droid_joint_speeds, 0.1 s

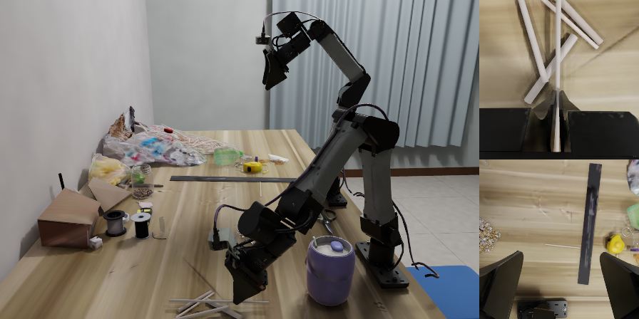R joints -10 77 126 -87 -6 -10, 249 -271 425, 78 -5 -62, 0 -100 7, 87. L joints 27 103 55 -3 22 24, 387 376 31, 68 -7 -73, -9 -100 1, 4. Camera 424 1114 597, -6 -95 -31, -100 6 0

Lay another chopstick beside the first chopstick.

[0.00, 0.00, 0.00, 0.00, 0.00, 0.00, 0.00, 0.00, -0.29, 0.55, -0.79, 0.00, 0.00, 1.00]
